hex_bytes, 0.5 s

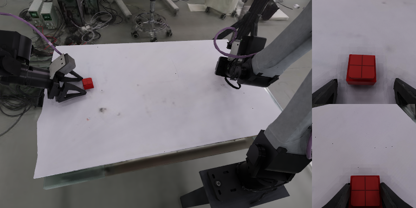R 322 432 505, 12 59 80, 99 0 -15, 30. L -207 444 365, 78 55 30, 39 -6 -92, 63. Camera 460, 9 82 57, 99 -11 0

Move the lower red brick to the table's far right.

74096D85A7F080F817FFF8668016858007EB7E44CB
